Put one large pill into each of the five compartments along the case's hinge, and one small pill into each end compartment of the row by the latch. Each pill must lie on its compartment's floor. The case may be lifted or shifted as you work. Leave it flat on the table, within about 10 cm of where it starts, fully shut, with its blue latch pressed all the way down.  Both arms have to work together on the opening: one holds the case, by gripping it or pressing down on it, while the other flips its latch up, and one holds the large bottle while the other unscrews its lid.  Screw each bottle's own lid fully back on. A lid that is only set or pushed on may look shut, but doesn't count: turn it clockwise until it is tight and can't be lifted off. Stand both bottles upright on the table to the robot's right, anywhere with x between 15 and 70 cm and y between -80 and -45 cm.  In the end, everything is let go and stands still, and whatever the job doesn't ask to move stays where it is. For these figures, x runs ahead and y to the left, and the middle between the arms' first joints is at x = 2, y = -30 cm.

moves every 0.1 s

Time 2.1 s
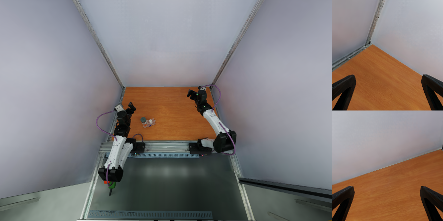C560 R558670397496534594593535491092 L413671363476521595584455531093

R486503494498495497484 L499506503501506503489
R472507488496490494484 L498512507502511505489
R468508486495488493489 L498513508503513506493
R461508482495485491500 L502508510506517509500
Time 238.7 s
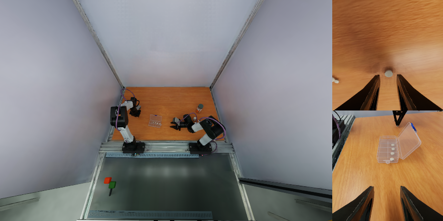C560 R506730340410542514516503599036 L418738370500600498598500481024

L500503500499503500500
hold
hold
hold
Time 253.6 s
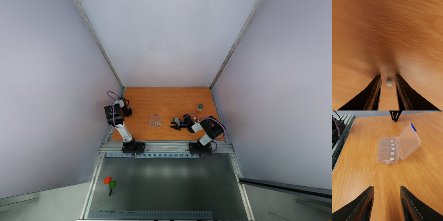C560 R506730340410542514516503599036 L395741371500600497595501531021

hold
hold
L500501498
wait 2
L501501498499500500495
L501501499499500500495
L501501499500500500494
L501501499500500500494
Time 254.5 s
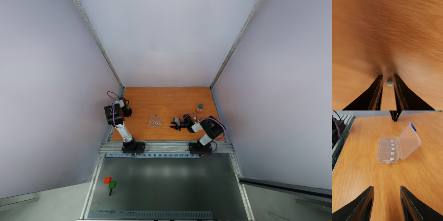C560 R506730340410542514516503599036 L395741371500600497595501531015

L501501499500500500494
L501501498499500500495
L501501498499500500495
L501501499500500500495
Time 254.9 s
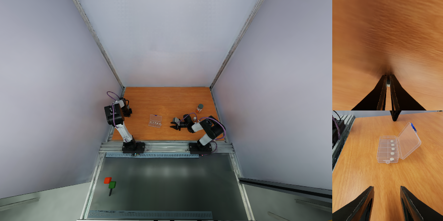C560 R506730340410542514516503599036 L395741371500600497595501531005

L501501499500500500495
L501501499500500500495
L501501498
L503482498505501502507
L505464497510501503500
L519462493511504503500
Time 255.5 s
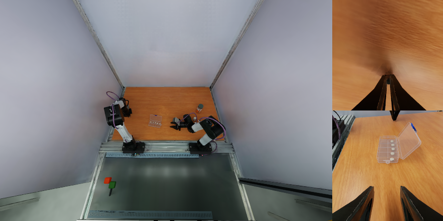C560 R506730340410542514516503599036 L396738371499600500595501531005

L532464492510507503500
L540478489506508501500
L547493487502509500500
L546499485500507499500
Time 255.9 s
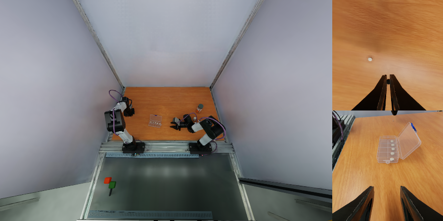C560 R506730340410542514516503599036 L407731367498600507598500521005

L546498485500506499500
L546496487501506499500
L546495487502506499500
L545496485501506499500
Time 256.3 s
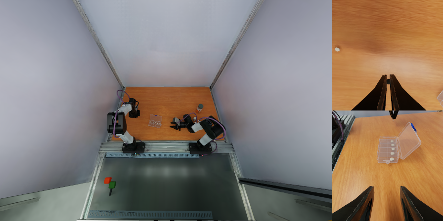C560 R506730340410542514516503599036 L419731364499600506599500511005

L545497485501505499500
L546498485500505499500
L545499484500505499500
L544498483500504499500
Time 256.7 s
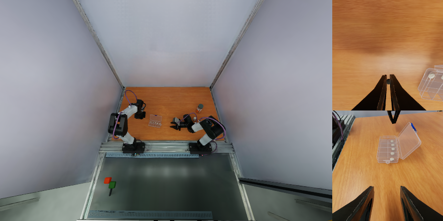C560 R506730340410542514516503599036 L435731360501600506600499499005

L543498481500504498500
L543497481500503498500
L543497480500503498500
L543498479500502498500
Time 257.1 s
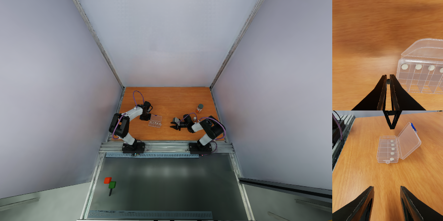C560 R506730340410542514516503599036 L449731355503600505600498490005

L542498479500502498500
L542497479500502498500
L542497481500501498500
L541497483500501498500
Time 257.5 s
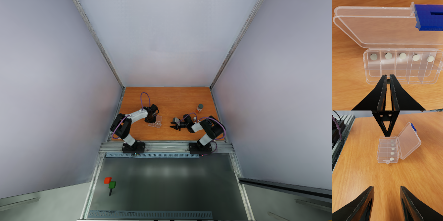C560 R506730340410542514516503599036 L462731348504600505599497483005

L531497490
L527499493500498499500
L523500494499498499500
L523501495
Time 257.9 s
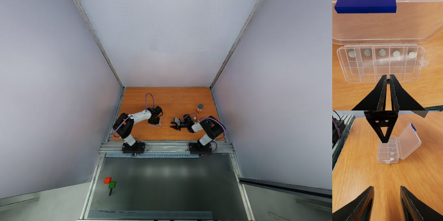C560 R506730340410542514516503599036 L469731346504600504598497481005

L522500495
L519500495500498499500
L516499496
L515499497500499499500
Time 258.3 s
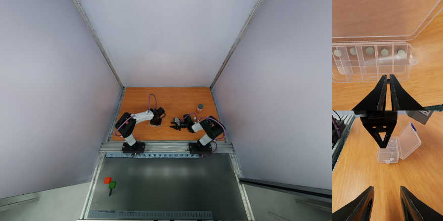C560 R506730340410542514516503599036 L473732344504600502598497481005

L515499498
L515499499
L514499498
L511498499
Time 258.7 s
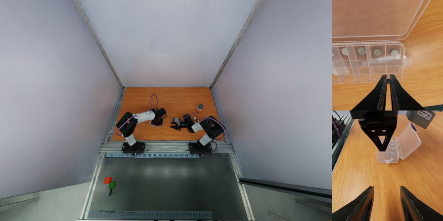C560 R506730340410542514516503599036 L476733343503600502598497480005

L509497500
L507497501
L507497501
L507497500
L507497500
L507497500
L507497500
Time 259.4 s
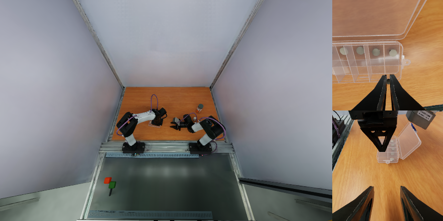C560 R506730340410542514516503599036 L476733343503600502598497481005

L506497501
L506498501
L503499501
L502499500
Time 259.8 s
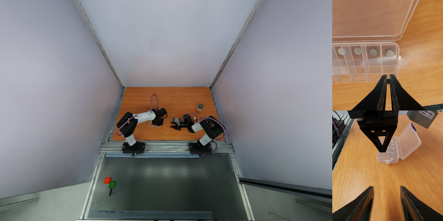C560 R506730340410542514516503599036 L477732343504600503598496481005

L502499500
L502499500
hold
L502499500
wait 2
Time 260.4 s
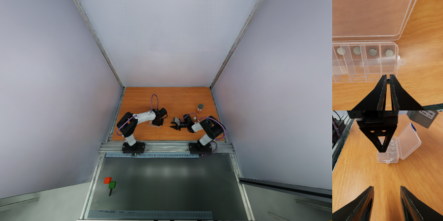C560 R506730340410542514516503599036 L477732343504600503598496482005

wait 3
L500504500499500501500
L501508500498500502500
L501511500497500503500
L501512500496500504500
L500508500498500502500
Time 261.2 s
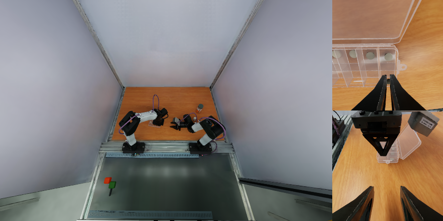C560 R506730340410542514516503599036 L478735343502600500598498482005

L499504499
L498501498499500501515
L498501498499500501515
L498501498499500501511
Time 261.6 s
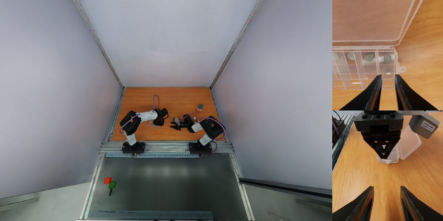C560 R506730340410542514516503599036 L478735344501600500598499482019

L498501498
L498501498
L498501498
L484490502502500498500
L471478507505500496500
L458479511505500496500
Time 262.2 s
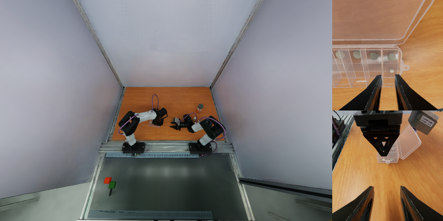C560 R506730340410542514516503599036 L475733345503600502599497483019

L451483515505501498500
L449495514502503501500
L462504505499505503500
L462504504499506503500
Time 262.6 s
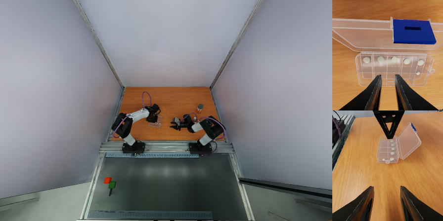C560 R506730340410542514516503599036 L463730351505600506599496486019

L461501506500506503500
L452500508500505503500
L462500505500505502500
L462501503500506502500
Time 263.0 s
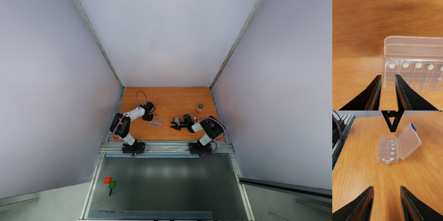C560 R506730340410542514516503599036 L452730355503600506599498486019

L461501502499506502500
L453501505499505503500
L461501503500504502500
L463501501500506502500
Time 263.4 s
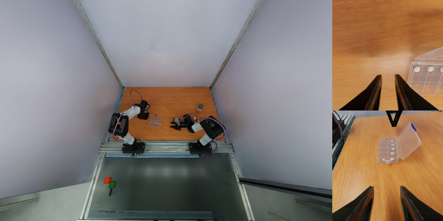C560 R506730340410542514516503599036 L441730359502600506599499486019

L463501501499507502500
L454501503499505502500
L464501501499505502500
L465502502499506502500
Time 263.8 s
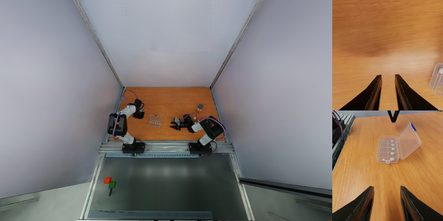C560 R506730340410542514516503599036 L429730361500600507599501485019

L464502504499507502500
L455502507499505502500
L464501507500504502500
L466500508500505502500
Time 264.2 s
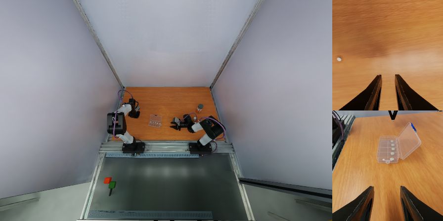C560 R506730340410542514516503599036 L418731363499600506599502485019

L465500508500506502500
L456500511500505502500
L463500507500504502500
L469503505499505502500
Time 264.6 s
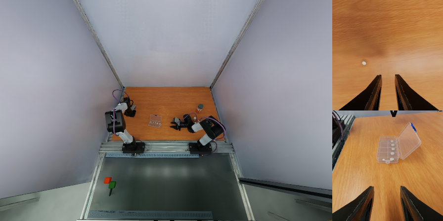C560 R506730340410542514516503599036 L407731367498600506599503485019

L474505504498506501500
L473507505498505501500
L472507504498503501500
L479504502498504501500
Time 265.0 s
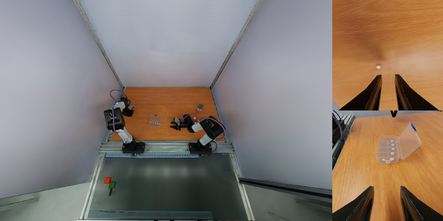C560 R506730340410542514516503599036 L400733369498600504598503483019

L486505502498504500500
L489507500498503500500
L492509498497503499500
L492510497496502500500
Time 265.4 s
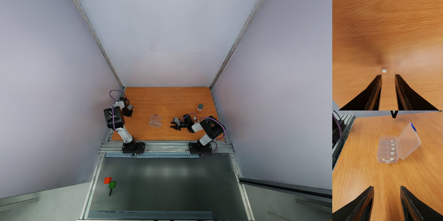C560 R506730340410542514516503599036 L398736370498600502598502481019

L492509499497502500500
L492508499497502500500
L492506498
L493504498
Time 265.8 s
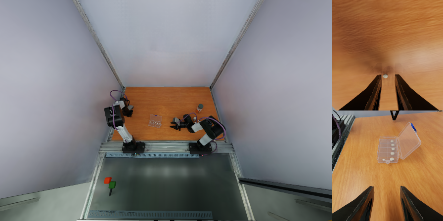C560 R506730340410542514516503599036 L397738370499600499598501481019

L494501498
L494500498
L494500498
L495500498
L495500498
L495500498
L495500498
L495500498
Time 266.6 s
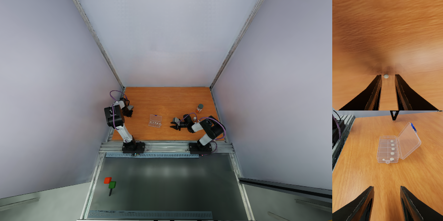C560 R506730340410542514516503599036 L397738370499600499598501480019

L495500498
L497500498
hold
hold
